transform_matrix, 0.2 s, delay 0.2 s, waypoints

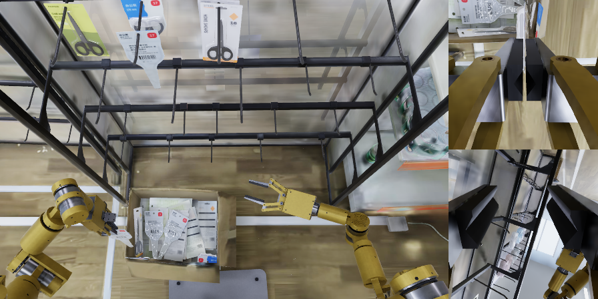R 411 -142 560, 39 89 -23, -91 32 -28, 44. L 294 334 561, -14 -7 -99, -99 5 13, 2. Camera 68 -50 1909, 35 -1 -94, -5 -100 -1
right matrix: 0.175 -0.906 0.385 0.411 -0.312 0.320 0.895 -0.142 -0.934 -0.277 -0.227 0.560; gripper: 0.044
left matrix: -0.038 -0.990 -0.138 0.294 -0.997 0.047 -0.065 0.334 0.071 0.135 -0.988 0.561; gripper: 0.002

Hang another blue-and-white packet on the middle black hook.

right matrix: 0.389 -0.839 0.380 0.417 -0.369 0.237 0.899 -0.058 -0.844 -0.490 -0.218 0.525; gripper: 0.046
left matrix: -0.040 -0.991 -0.126 0.292 -0.997 0.048 -0.066 0.334 0.072 0.123 -0.990 0.560; gripper: 0.000
